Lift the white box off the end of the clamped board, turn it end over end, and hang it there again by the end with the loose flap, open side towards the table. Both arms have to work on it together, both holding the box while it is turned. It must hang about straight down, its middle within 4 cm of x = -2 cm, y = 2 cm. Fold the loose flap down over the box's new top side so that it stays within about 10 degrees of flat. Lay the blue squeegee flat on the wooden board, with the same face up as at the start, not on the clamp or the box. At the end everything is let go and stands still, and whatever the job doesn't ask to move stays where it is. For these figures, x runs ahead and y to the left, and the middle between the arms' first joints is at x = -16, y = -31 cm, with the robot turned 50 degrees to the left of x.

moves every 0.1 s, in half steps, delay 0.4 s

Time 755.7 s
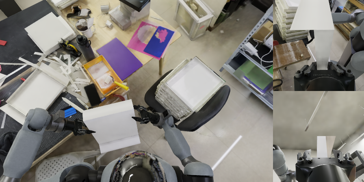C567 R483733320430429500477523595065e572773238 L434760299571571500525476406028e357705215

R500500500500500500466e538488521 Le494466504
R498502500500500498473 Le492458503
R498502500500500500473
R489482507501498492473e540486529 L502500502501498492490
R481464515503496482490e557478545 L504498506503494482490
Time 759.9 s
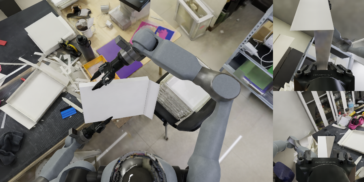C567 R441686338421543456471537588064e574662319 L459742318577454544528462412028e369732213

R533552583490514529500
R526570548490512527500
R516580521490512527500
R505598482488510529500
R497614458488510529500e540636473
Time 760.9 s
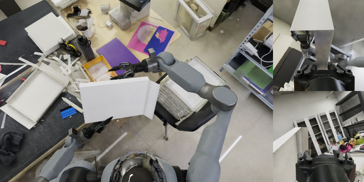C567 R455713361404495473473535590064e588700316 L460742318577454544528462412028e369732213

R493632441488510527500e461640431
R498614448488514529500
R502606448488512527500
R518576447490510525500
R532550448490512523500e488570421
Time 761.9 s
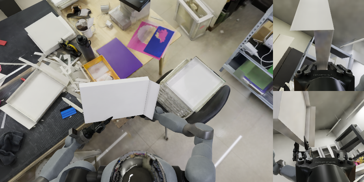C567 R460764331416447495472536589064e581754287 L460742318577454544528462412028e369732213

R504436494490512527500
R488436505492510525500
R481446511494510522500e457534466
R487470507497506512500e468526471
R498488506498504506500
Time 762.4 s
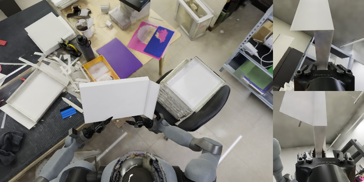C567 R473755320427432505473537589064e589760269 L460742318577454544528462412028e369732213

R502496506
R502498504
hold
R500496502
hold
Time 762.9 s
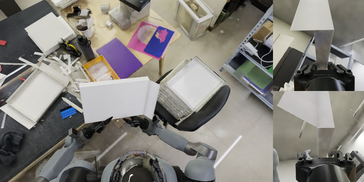C567 R470747321436424511473536589064e584765264 L460742318577454544528462412028e369732213

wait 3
R500500500500500500460
R500500500500500500460
R500500500500500500460
R500500500500500500466e491508485 Le511510489
R500500500500500500473e489510481 Le511510487
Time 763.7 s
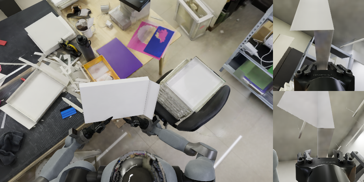C567 R470747321436424512473536589058e584765263 L460742318577454544528462412028e369732213

R500500502500500500473
R494496502503492492473 L494500498501492492490
R488492501503486484490 L486500495503486482490
R480486504506476470490 L481502492504476470490
R473482508509468461490 L474502494507468462490e610580435
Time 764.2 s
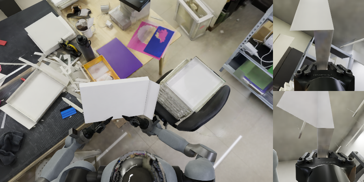C567 R470747321436424512473536589028e584765262 L460742318577454544527462412028e371734211

R467474511513464457490e532448573 L472496496509464459490e638588433
R463470515515462457490e512448581 L470494500511462459490
R458464521517462461490 L467488505513464461490
R456464525517464461490 L467486511513464461490e646560486
R462472521514472471490 L473488510510472471490e625546492
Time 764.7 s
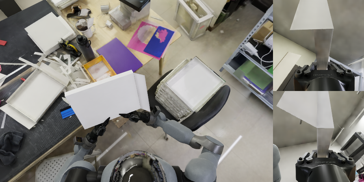C567 R465743323420441494464540584028e590757274 L454741317553436555536458417028e387746202

R471478516512480479490 L479492508508480481490
R483494509505490488490 L488498505503492492490
R496500504
R500504502 L500504500
hold
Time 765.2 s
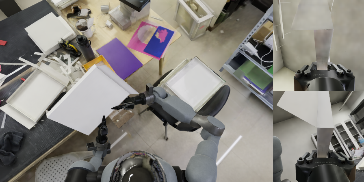C567 R455735327412470463453544577028e588744295 L446737318512419557546454424028e418760196

hold
hold
hold
hold
hold
L500500500500500500539
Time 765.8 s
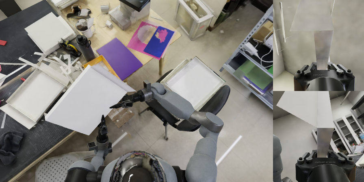C567 R453734328412474460452544576028e586741299 L445737319509418557546453425028e421761197

L500500500500500500539
L503518492496504506533
L505534484491508513514
L507554487484514525500
L509564493482518531500e453474486
L504556524482516531500e454484504
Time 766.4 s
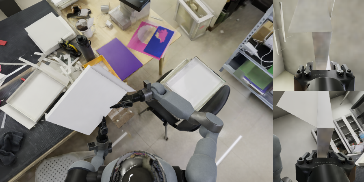C567 R453735328412474460452544576028e586741299 L446738319510418557546453425057e420761196

L500546554482514529500
L499538590479520534500
L501540616475524542500
L491520612479522538500
L482504597481520533500e426480574
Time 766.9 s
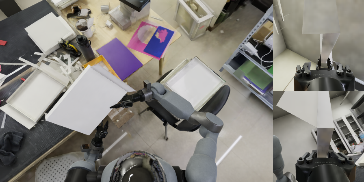C567 R453735328412474460452544576028e586741299 L449751320537433564547453425065e408756196

L468476576484516527500e433468555
L451448562488510521500
L441414541493508515500
L430392526497506510500
L426384520497504510500
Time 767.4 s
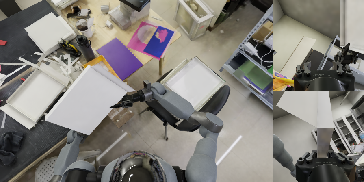C567 R453735328412474460452544576028e586741299 L447758345567464565547453425065e385751213

L426386518495504510500
L424382518497506510500e461444515
L422384520497504510500e466450521
L416386523497502508500
L418386520497504508500
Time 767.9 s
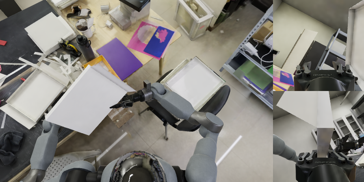C567 R453735328412474460452544576028e586741299 L429735354575477562547453426065e369735220

L429402506495504510500
L439416491495504512500
L459438461493504511500
L475450438493506513500e497472466
L498468402491510515500e507480442
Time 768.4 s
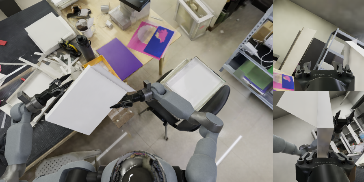C567 R453735328412474460452544576028e586741299 L410705358580485559547454425065e360720225

L514480381488510519500
L521488389491510517500
L527496408490510519500e508418428
L543512445488512521500e499420462
L554522472486514523500
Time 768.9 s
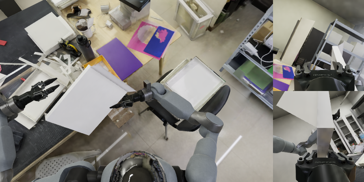C567 R453735328412474460452544576028e586741299 L403692341584500554548453425065e358712219

L557528494488514519500
L548526506491510515500
L528518506493506509500e493468515
L512502501
hold
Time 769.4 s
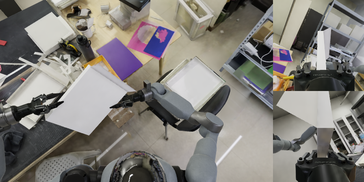C567 R453735328412474460452544576028e586741299 L412694325588520544548454425065e359696206

hold
hold
hold
hold
hold
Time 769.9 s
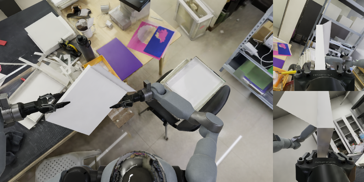C567 R453735328412474460452544576028e586741299 L417697325588527540548454425065e358691209

L500502502500500500460
L500502502500500500460
L498500500500500500460
L498500500500500500465
L502500498500500500474
L502500498500500500474e502488496
R519500508506498494490 L513506491509496493474e510492471
R539498513515496489490 L525514484515494487490
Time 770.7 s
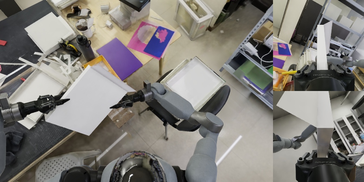C567 R453734328413474459452544576028e587741299 L417697326588527540548454425028e358691209

R570490522526490478490 L547530470524490480490
R592484525534488471490 L561538463532488472490
R602476526541488465490 L573548460537488467490
R605474522541488463490 L577552460537488465490e536550453
R601468516539488461490 L579556464537490463490e519558483
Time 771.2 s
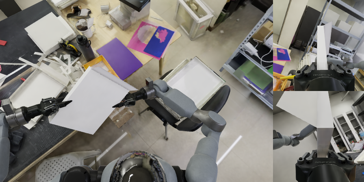C567 R459734329412482456452541578028e590736300 L420698323588517545548458423028e361691202

R597466514539490461490 L581558470537492461490
R594464505539494461490 L582562476535494461490
R590464501539496461490 L582564478533496461490
R583466495537496461490e544366471 L581566486533498461490e556684549
R579470492535498461490e537356463 L581570490533498461490e622724524
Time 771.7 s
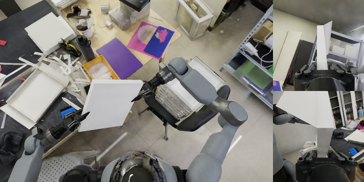C567 R484727335419527448454527585028e603711304 L439711314581472552546473415028e370704191

R561476493527500468490 L564554497524498470490
R541484493520500478490 L544538504516500481490
R520496496511500489490 L522522502507500491490e566558501
R506500496 L506510500e541526487
R500504500 L498504500
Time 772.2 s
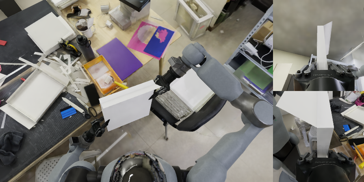C567 R505718334437567460458513590028e614682299 L459725310562432539541486410028e380739203

L498504500
L498504500
L498502500
L498502502
hold
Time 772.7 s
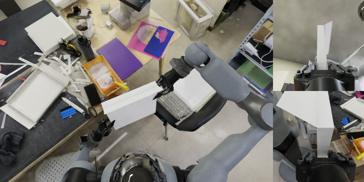C567 R509717334442574465458510590028e615676296 L464728310558426535540488409028e392752205

hold
L498500502500500500540
L498500502500500500540
L485512493497500508540e522500472
Re499464492 L469526483495502516535e515486459
Re497454490 L445542482488502529521
R504502500 L433554485485502541511
L431552509482504551500e429418486
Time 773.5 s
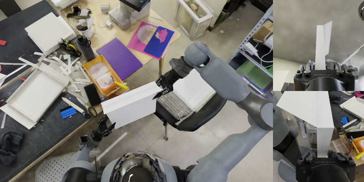C567 R509717334442574466459510591028e615675296 L463729310559427535540488409058e391750204

R500498498 L437550529479504557500e428418502
R500520494500496502490e499472492 L440538549481502559500
R501544488500494502490e501480492 L449532558479504559500
R506586476502490500490 L451528560481506559500
R503612468504486502490 L451530560481506561500
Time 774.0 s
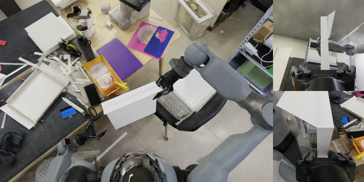C567 R509717334442574465459510590028e615671295 L449742309580457542541489410086e381736198

R503634464500484504490 L447532558481504561500
R499640468500482504490 L444530554481504559500
R496646478500482504490 L436536549479504557500
R489646483500480504490 L428536546479504557500
R486646497502484504490 L418542542479502559500
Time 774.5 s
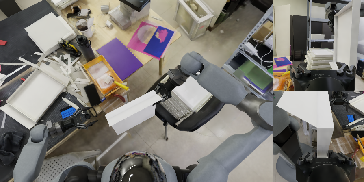C567 R509736330444574463450506586028e615674295 L434754324590514542543494410086e363714208

R482644503502486504490e459578539 L415542535479502559500
R481644507500490502490e455586537 L408546527477502556500
R475640510498494502490 L400550520475502556500
R473640516 L391554513473500556500
R474642518498498500490 L387554511475500556500
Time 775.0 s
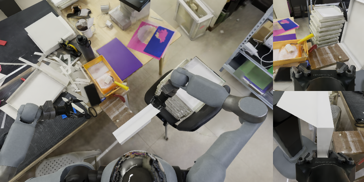C567 R507773326449574456435501576028e609689303 L414767335567567531542500409086e354700225

R479638514e439590515 L393560509478500552500
R481630517e439590505 L403568504476500548500
R483592513 L430582498481500535500
R487564513 L454592500488500521500
R495530512 L475580492493498509500
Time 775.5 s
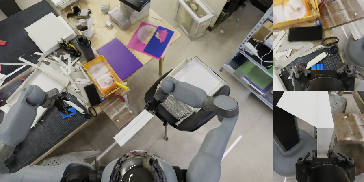C567 R500809330451573453431500572028e595709311 L385781340523597512541502409086e352688246

R500510506 L488558495
R502500504 L496528498
R500498504 L498508498
R500498502
hold
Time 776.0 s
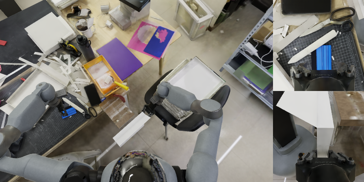C567 R497828331451573452431501573028e585723312 L372801340500600502541502409086e355683262

hold
hold
hold
hold
hold
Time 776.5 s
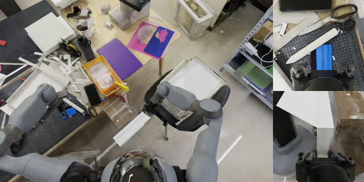C567 R497828332451573453431501573028e584723312 L371803340500600501541501409086e355683264

R487500515 L500512498
R474504530 L500522496498498502500
R465506539 L498524494
R464510543 L498518498
R476516530 L496516498
R489520517 L498518498
R500522506 L498518498
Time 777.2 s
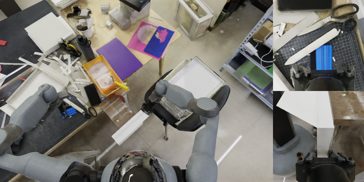C567 R493828335451573452431500572028e580723314 L372805340500600501542501409086e356683265

R500522502 L498518498
R502516500 L498510500
R504508498e500512494
R504504500
hold
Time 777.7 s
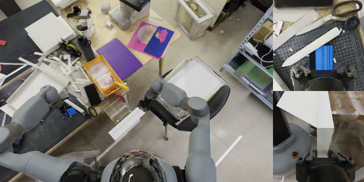C567 R488831341450573453431500572028e570727316 L372810340500600501542501409086e356683267

R504502500
R504502500
hold
hold
hold
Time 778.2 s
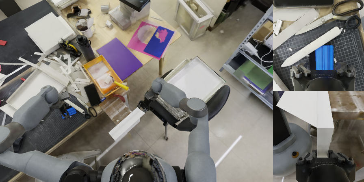C567 R488833341450573453431500572028e569728315 L371810340499600500542501409086e357684268

hold
R502500500500500500538 L500500500500500500460
R502500500500500500538 L500500500500500500460
R502502500500500500532 L500498500500500500460
R500500500500500500513 L500500496500500500460
R513488511 L500500498500500500460
R524476522 L500500498500500500460
R542464531502506500500 L491496487
R552456530502510500500 L484492475
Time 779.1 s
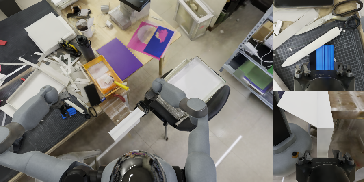C567 R489833341450573453431500573063e570728315 L371810340499600500542501409070e356684267

R559460493500524500500 L481492466
R558464456500534500500 L485492467
R548462422500538500500 L493470481
R529456410500542500500 L502450496
R494444397500548502500e626482382 L509444513
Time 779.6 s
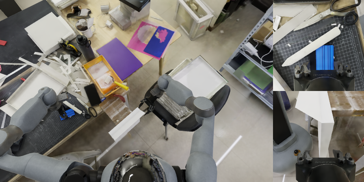C567 R498826345448573456436501577064e580724312 L369809336499600500542501409070e355684263

R468436393500554502500e604492376 L513448517
R442430393500550504500 L509470513
R432428402500548504500 L505490508
R442444423500534504500
R459458439500520504500
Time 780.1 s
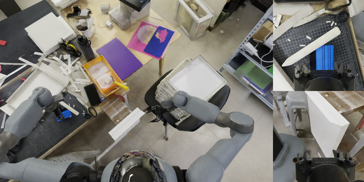C567 R507817330436575485477500597064e614716291 L367800333499600500542500409070e353684256

R480478474500512502500
R489490485
hold
hold
hold
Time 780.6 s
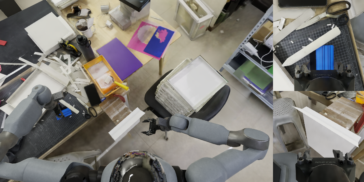C567 R497804313434575508511500599064e625716274 L368797335499600500542501409070e353684256

L496516494
L493534487
L489540483
L487540485
L491530491
L494524494
